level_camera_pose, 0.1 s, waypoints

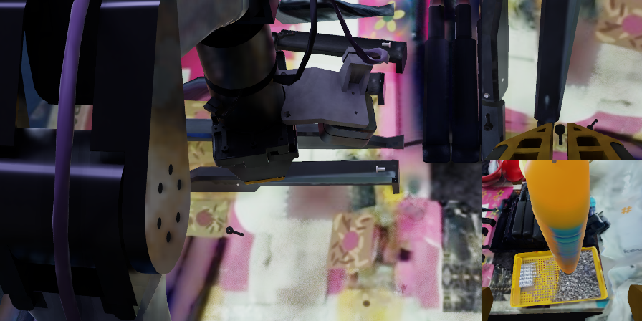R 254 402 271, 10 56 82, 99 1 -12, 93. L -97 657 459, -1 100 2, 5 2 -100, 5. Camera 714, -15 81 57, 98 18 0
R564601318510556582599501488093 L476664365499600502505502400005

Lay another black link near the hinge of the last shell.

L474663365499600500499500400001
